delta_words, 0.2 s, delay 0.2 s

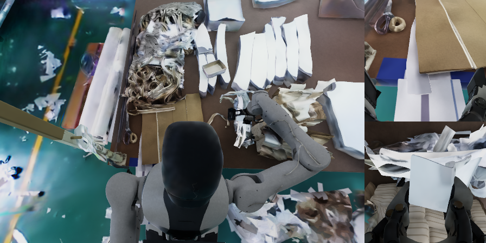R 374 1030 372, 0 100 -1, 12 1 99, 42. L -252 1095 86, 3 17 99, 100 -1 -3, 121. Camera 1166, 0 94 33, 100 1 0

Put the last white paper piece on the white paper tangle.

R down 8 near 4 tipaway 0 close 42 L right 0
